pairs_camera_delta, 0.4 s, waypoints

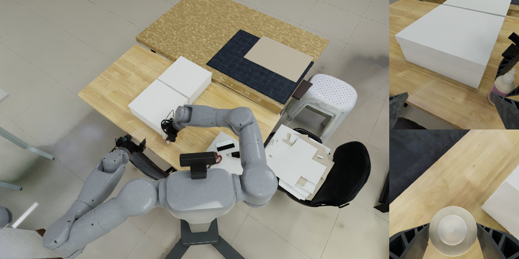R -162 40 1339, -49 44 76, -7 -88 47, 42. L -299 49 1210, 18 -44 88, 98 18 -12, 83. Camera 1267, -2 -47 -89

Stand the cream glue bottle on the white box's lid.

R: position x=+0 y=+0 z=+0 rotation rx=+0.3 ry=+0.2 rz=-0.1 grip=-42
